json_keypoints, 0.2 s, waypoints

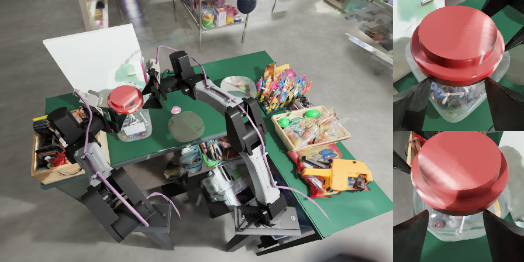R 380 232 213, -20 96 -18, 98 20 -1, 69. L 308 324 221, 92 -34 -17, -35 -94 -1, 69. Camera -169 15 834, 55 2 -84, 2 -100 -1
{"right": {"points": [404.4, 116.8, 235.1, 336.5, 223.2, 213.6, 423.5, 241.3, 212.4]}, "left": {"points": [197.4, 365.5, 240.8, 292.8, 282.8, 220.2, 323.8, 365.9, 221.2]}}

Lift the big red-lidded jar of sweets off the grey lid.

{"right": {"points": [394.0, 127.2, 233.4, 318.0, 228.1, 214.5, 402.0, 253.3, 214.4]}, "left": {"points": [196.6, 362.8, 235.7, 285.4, 272.5, 217.8, 322.7, 352.5, 217.1]}}
